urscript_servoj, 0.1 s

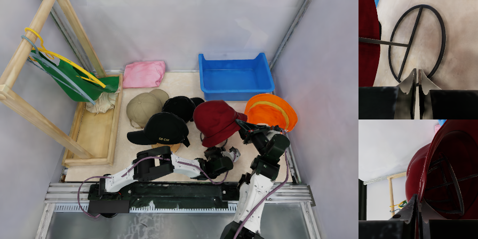R joints -29 25 19 -5 -48 93, 243 -272 249, 94 32 -13, -19 15 -97, 1. L joints -82 138 85 14 -53 16, 226 -189 19, 86 -34 -37, -50 -51 -70, 0. Camera -166 -38 983, 50 2 -87, 1 -100 -2
servoj([-0.5066, 0.4385, 0.3324, -0.0900, -0.8295, 1.6260]) # right
rq_move(251) # right
servoj([-1.4233, 2.4058, 1.4880, 0.2479, -0.9193, 0.2814]) # left
rq_move(255) # left

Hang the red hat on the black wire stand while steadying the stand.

servoj([-0.5101, 0.4388, 0.3380, -0.1076, -0.8276, 1.6249]) # right
rq_move(255) # right
servoj([-1.4247, 2.4230, 1.4786, 0.2317, -0.9060, 0.2743]) # left
